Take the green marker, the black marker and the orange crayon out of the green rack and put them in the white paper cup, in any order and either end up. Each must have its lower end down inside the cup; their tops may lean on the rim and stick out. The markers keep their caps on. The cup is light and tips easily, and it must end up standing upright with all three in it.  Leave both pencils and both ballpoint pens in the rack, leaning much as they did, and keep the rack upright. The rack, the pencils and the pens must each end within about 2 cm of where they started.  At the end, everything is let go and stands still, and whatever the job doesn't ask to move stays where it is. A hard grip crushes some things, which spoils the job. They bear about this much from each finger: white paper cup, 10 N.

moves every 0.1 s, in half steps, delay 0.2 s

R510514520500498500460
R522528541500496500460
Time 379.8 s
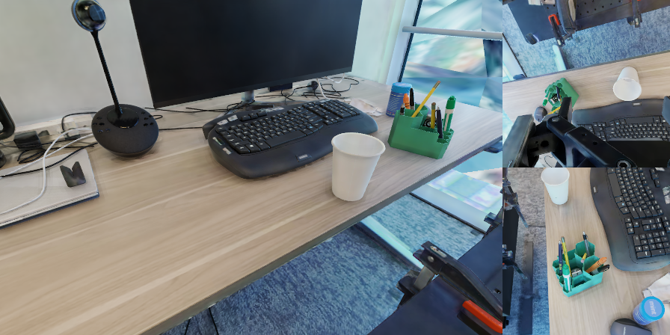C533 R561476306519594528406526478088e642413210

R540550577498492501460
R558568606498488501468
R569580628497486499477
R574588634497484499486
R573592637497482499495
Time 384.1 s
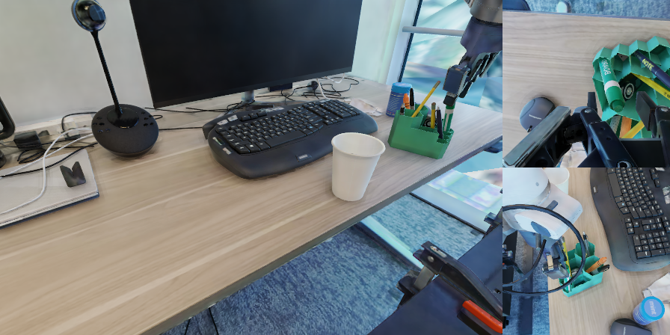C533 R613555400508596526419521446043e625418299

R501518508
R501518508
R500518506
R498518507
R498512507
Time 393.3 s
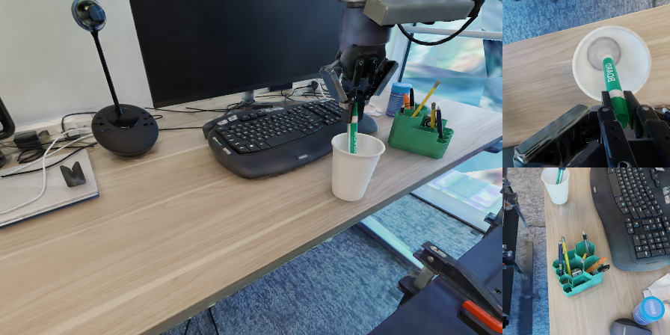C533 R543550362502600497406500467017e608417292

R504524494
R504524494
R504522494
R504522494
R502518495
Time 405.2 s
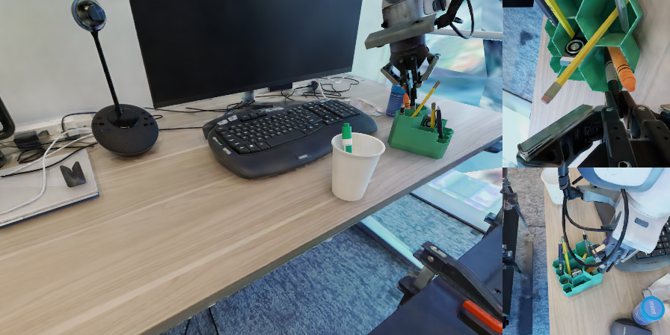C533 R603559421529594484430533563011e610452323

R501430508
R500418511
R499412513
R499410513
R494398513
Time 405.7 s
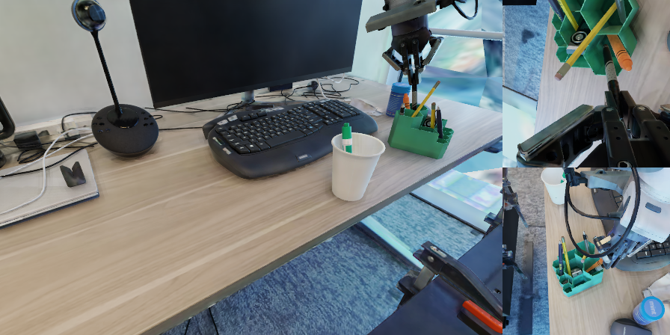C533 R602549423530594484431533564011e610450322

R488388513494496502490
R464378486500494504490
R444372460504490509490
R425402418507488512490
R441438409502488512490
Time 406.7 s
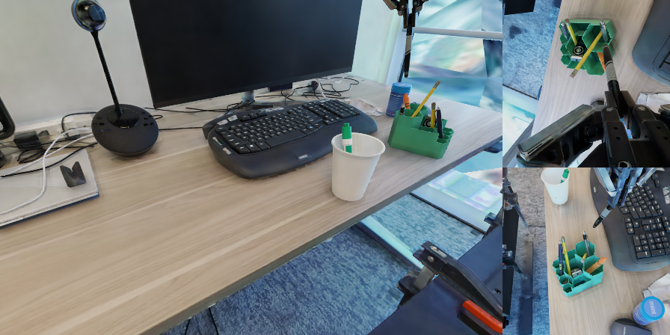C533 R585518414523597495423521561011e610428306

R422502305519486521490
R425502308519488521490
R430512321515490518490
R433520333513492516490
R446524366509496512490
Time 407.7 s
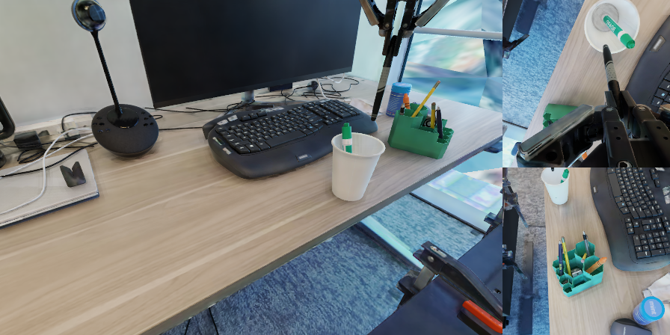C533 R554523363506599514414498551011e616405270

R509500501
R509500501
R507498502
R503498501
hold
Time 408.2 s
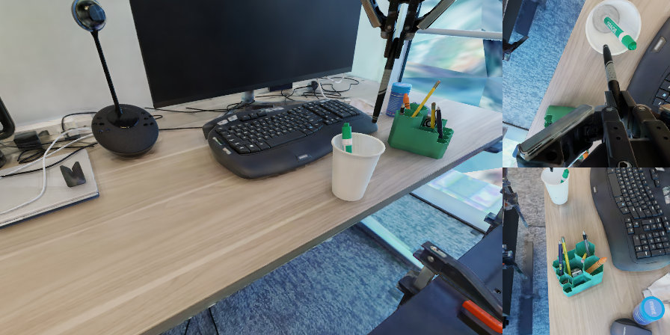C533 R555523363506599514415498552011e617405270

hold
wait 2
R497524499
R494546496
R493574494
R490592495501500502490
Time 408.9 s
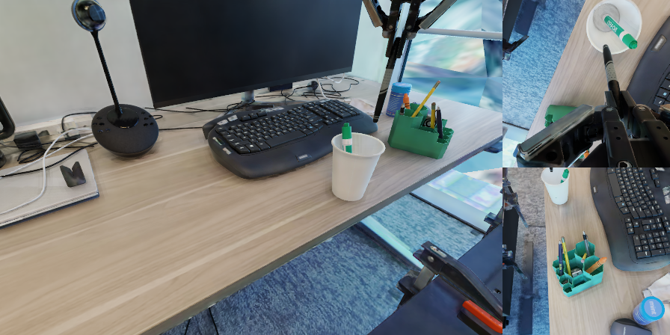C533 R555523363506599515415497552011e617405270

R488604496
R486604497
R489578500
R488568502
R489560504
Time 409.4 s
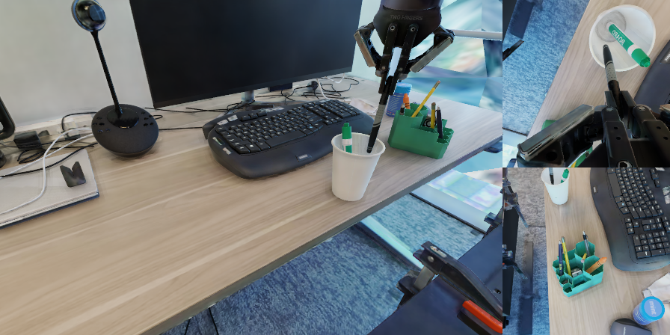C533 R555538361505599515414496551011e614407275

R491556504
R491548504502502499490
R491544504
R491538504
R490536502
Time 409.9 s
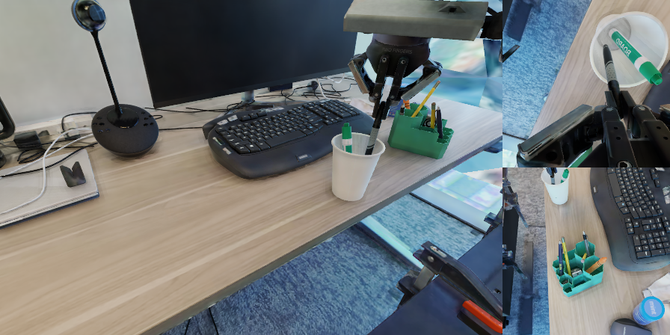C533 R554548360505599515414496552011e611410281

R492532501
R492532501
R493530503
R493530503
R493526503
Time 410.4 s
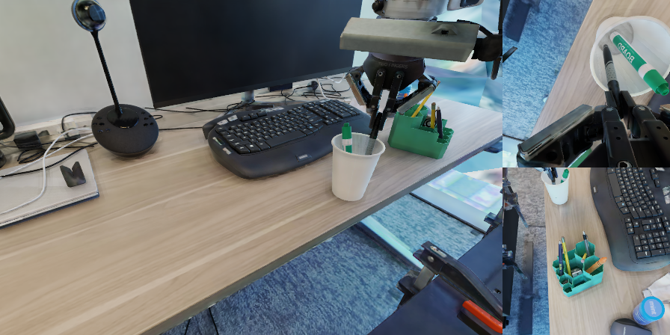C533 R554552360505599516414496552011e609412284

R493520503
R493516503
R491512505
R491510505
R493508505
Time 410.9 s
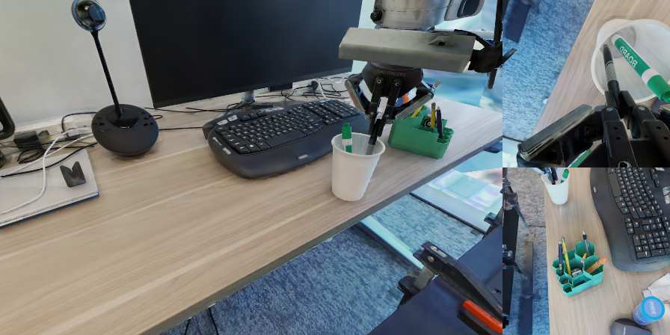C533 R554555360505599516415496552011e608413285

R494506507
R494504507
R496502506
R500500504
hold
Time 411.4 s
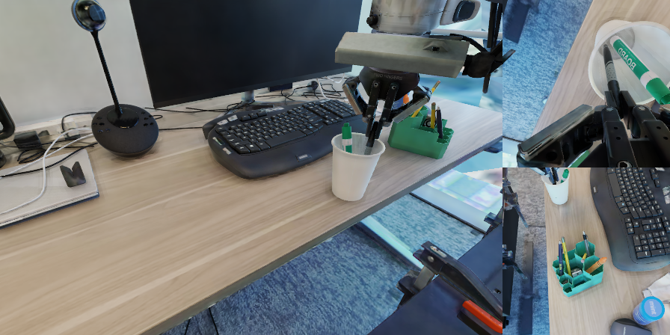C533 R553556360505599516415496552011e607413286

hold
hold
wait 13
R501498497500500500524
R501498497500500500524
R501498497500500500523
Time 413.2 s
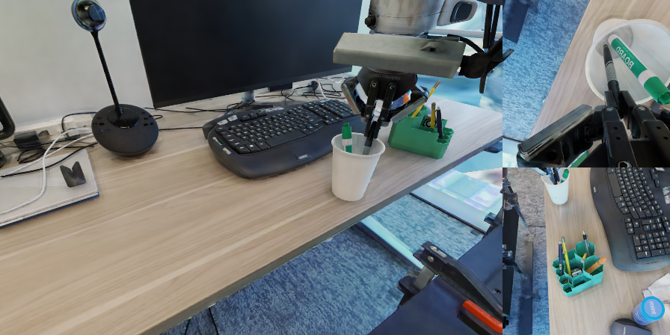C533 R553556361505599516415496552012e607414286

R501498497500500500515
R501498497500500500506
hold
hold
hold
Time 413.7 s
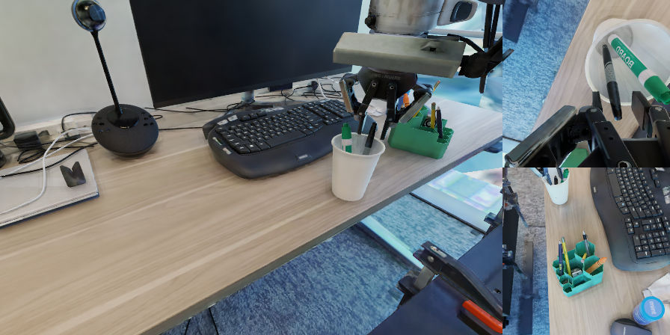C533 R553556361505599516415496552035e607413286

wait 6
R502472499
R504444499
R523414525495486498500
R542394552491472499500
R562412588485454499500
R572440614483444500500
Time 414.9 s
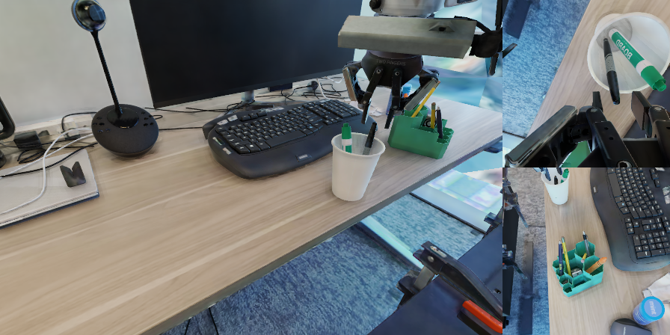C533 R555547363506599516412498547035e610411283

R575476627481436501500
R568502632479432502500
R562516637477432502500
R555524642475430503500
R557528652476432505500
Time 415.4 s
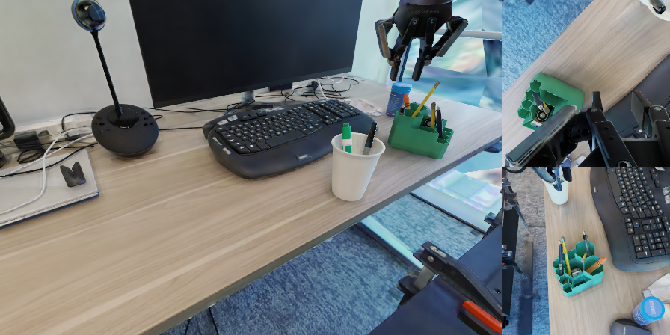C533 R574536383505600509401504510035e617412287

R558530660476432505500
R559538664479442506500
R557544663481450507500
R542550642486466508500
R529554620490478508500
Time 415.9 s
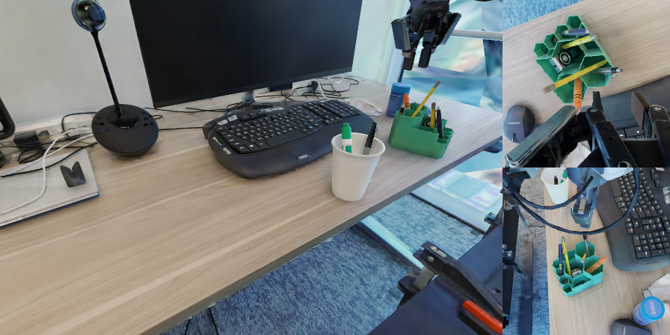C533 R589537405506600499404505473035e620421302

R507544583492488507500
R491532553496492506500
R483520534498494505500
R481514522498496505500
R485510517
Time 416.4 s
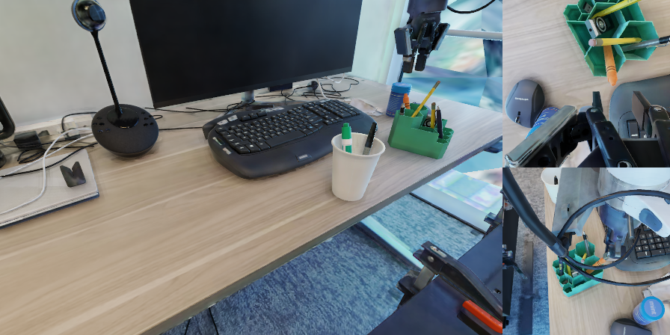C533 R597543420505600495408502462035e622433315

R487512516
R489514515
R492512512
R492508507
R494500502
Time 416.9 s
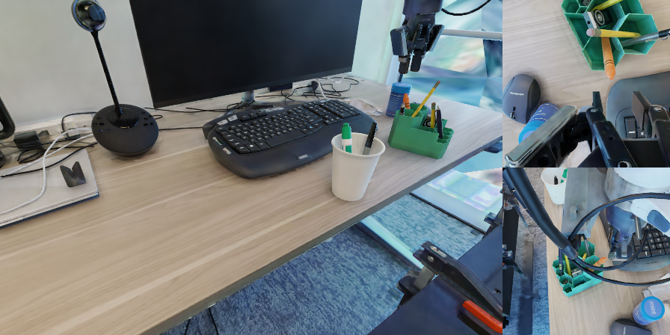C533 R595544422504600494408501460035e622436317

R496496500
R499494498
R499496496
R500498496
R500498496
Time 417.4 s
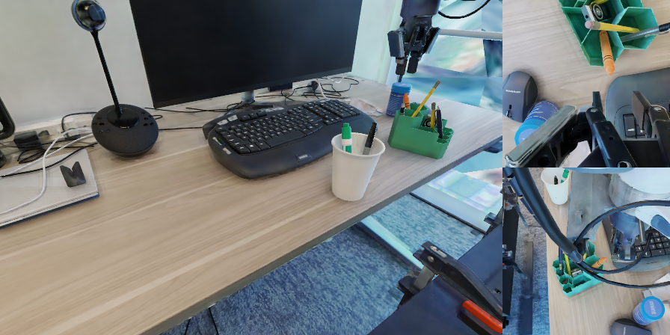C533 R595545423502600494408500461035e622437318

R502498495
R502498495
R502498495
R502498495
R502498495
R502498495
R503498497
R503498497
R503498497
R503498497
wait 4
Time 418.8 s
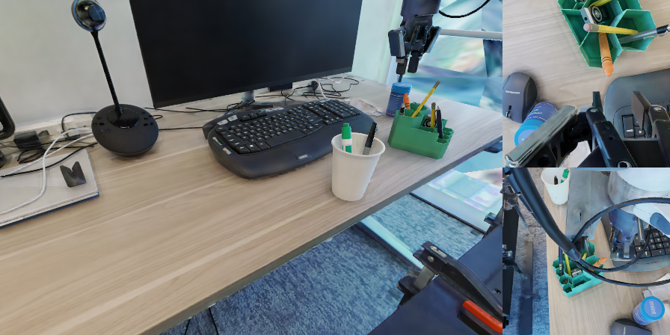C533 R595544423503600494408500460035e622437317

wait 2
R500524496
R505546490
R508562486
R506566489
R504562494
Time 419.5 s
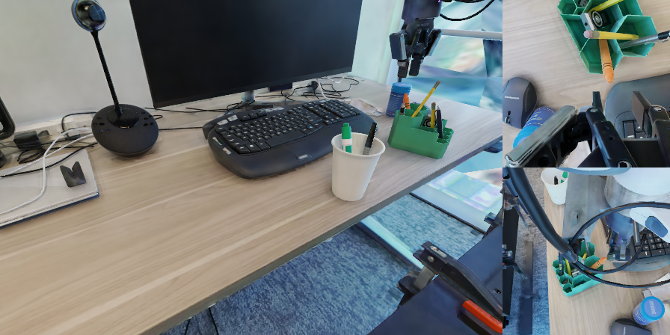C533 R595547421503600493408500460035e622437317

R501546502
R500540504
R498534507
R499532509
R499532509
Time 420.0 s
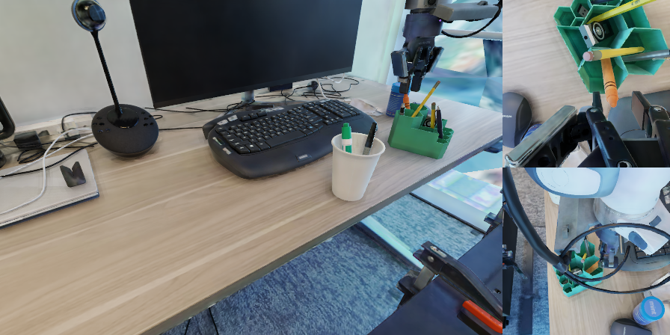C533 R597555417503600492408500461035e622437318

R500532511
R498534511
R498534511
R498528511
R497522514
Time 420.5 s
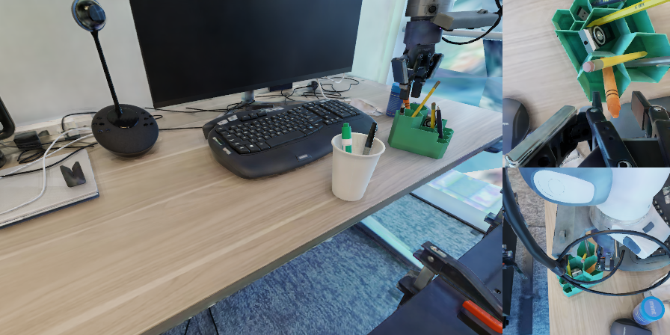C533 R597559416503600492408500461035e622438318

R497516514
R496514517
R496514517
R498514516
R497512514
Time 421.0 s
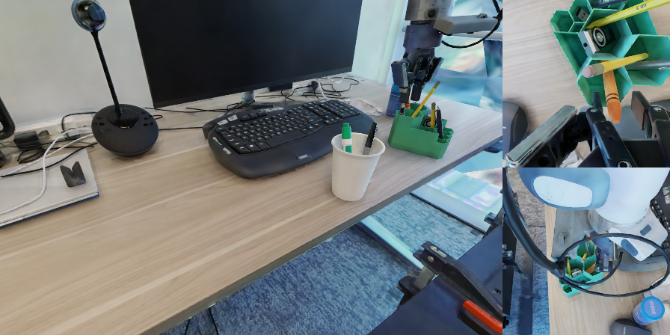C533 R597560416503600492408500461035e622438318

R499510509
R499504509
R500500506
R500498506
R500496504
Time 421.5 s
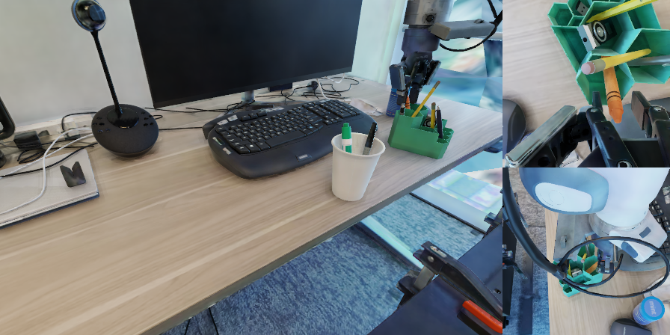C533 R597562417502600494408500461035e622439319

hold
hold
hold
hold
hold
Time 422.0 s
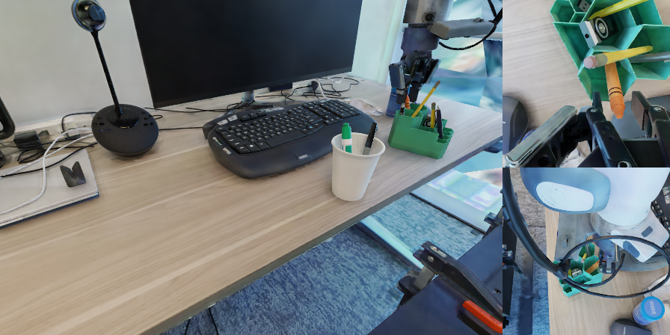C533 R597562418503600495408500461035e622439319

hold
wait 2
R502500499500500500465
R502500499500500500465
R501500497500500500468
R501500497500500500477
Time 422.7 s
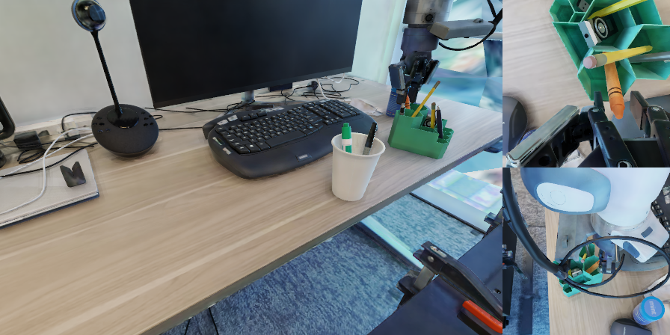C533 R597562418502600495408500461027e622440319

R501500497500500500486
R501500497500500500486
R501500497500500500486
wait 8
R499488498497500499490
R499476498
R498456501
R496436506
R494414513
R491400516
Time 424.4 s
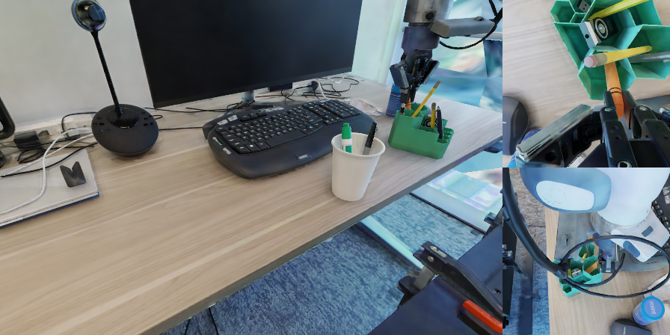C533 R597559418503600494408500461013e623438318

R490394519
R488394520
R484376508
R480360497499498503490
R450362459501490504490
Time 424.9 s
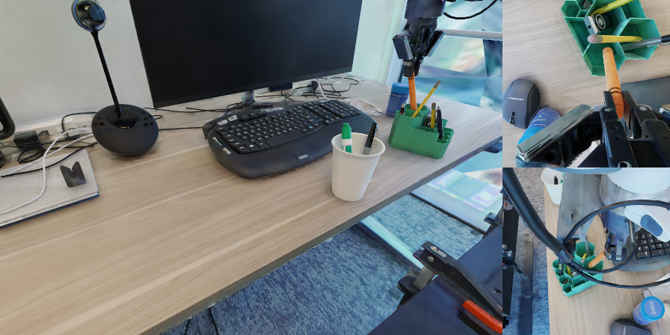C533 R596544421504600494408501461013e622434315

R423372423507484506490
R395414384509478507490
R383452354511474506490
R378482341515472505490
R381496338517472506490
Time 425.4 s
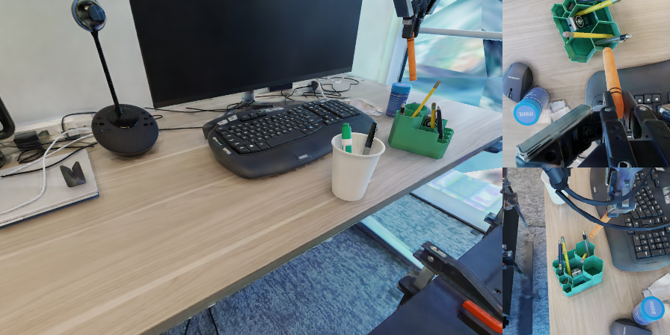C533 R585522414503600498411502454013e621424305

R386500338517474506490
R392496343520474507490
R395494346520474507490
R396492349520476507490
R399500357517480506490
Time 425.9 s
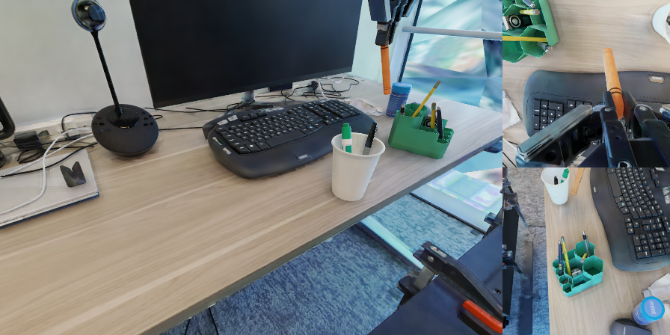C533 R559523387500600508422505437013e617412287

R401508367515484505490
R418514394512490504490
R435518420510496503490
R464510458507500502490
R484502487
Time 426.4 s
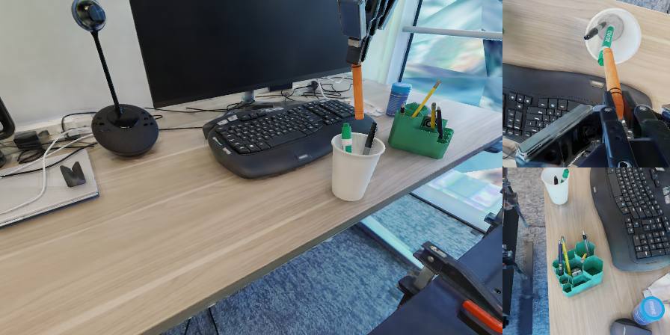C533 R539525361496599515431508429013e615407275

R497494503
R499492509
R499492509
R499492509
R500492506
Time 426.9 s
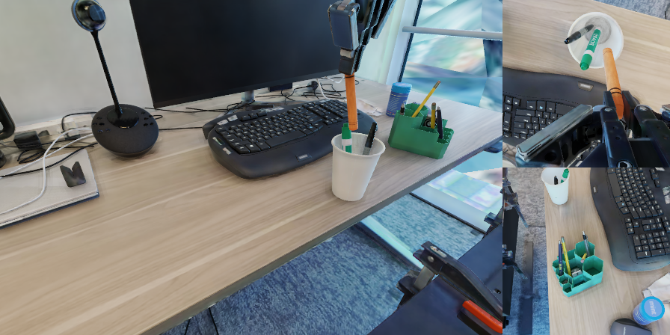C533 R536527356497599516431509429013e614407274

R501494504
R500496500
hold
hold
hold
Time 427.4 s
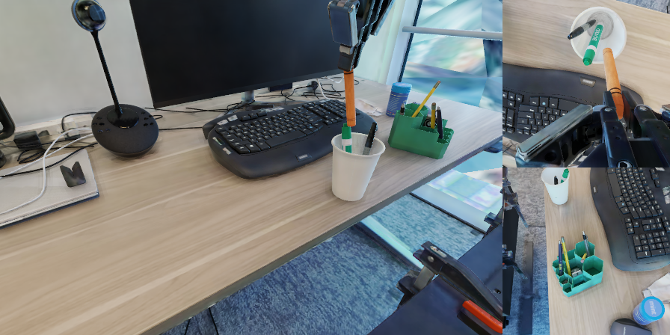C533 R536526357496598517430509429013e614406273

hold
hold
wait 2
R503526497499500503490
R503554492
R507582491498500505490
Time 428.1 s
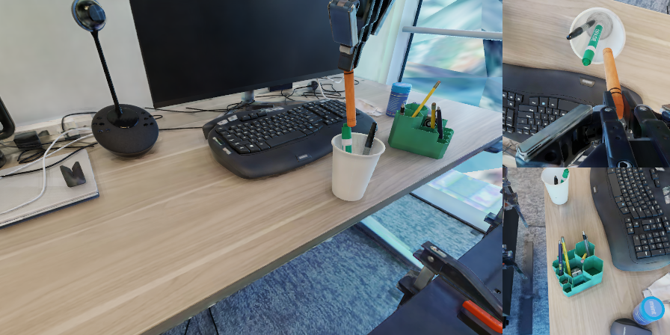C533 R536526357496598518430510429013e614406273

R505600492
R502584495
R499582498
R496572500
R494568502
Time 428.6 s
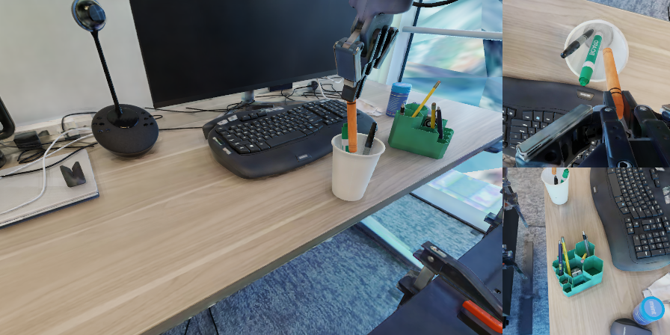C533 R538539355494598518430508429013e613408278

R493554503
R493548503
R493542503
R493538505
R493534505
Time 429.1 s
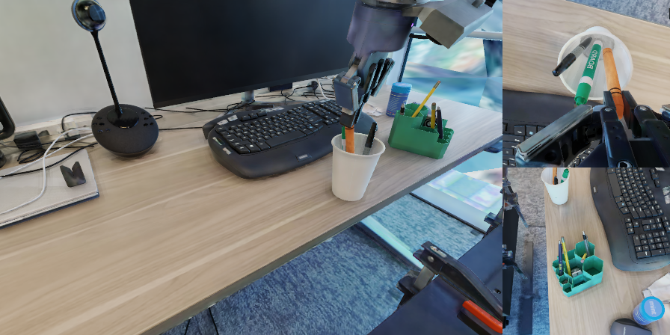C533 R539548354494598517430508429013e611411284

R495532504
R493530505
R493530505
R493530505
R493524505
